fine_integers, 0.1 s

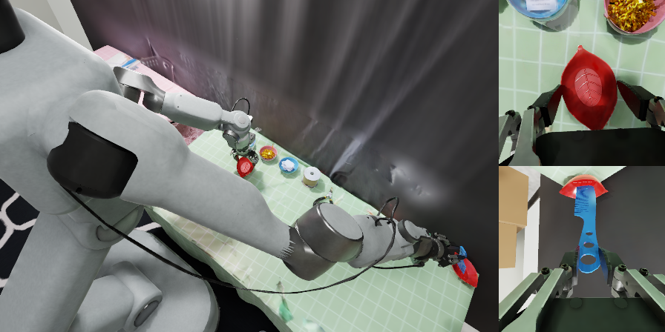R 569 -784 178, 63 -63 -45, 71 70 1, 29. L 517 -5 38, 20 6 -98, 27 -96 -1, 71. Camera -78 -510 1009, 48 39 -78, 63 -78 0
56922,-78403,17831,8014,19070,-4831,2854,51676,-466,3789,-30609,-4274,-3194,7068

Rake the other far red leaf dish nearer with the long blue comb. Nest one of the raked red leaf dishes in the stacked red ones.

55972,-77890,16517,8105,19017,-4912,0,51624,-658,3786,-30632,-4170,-3203,4826
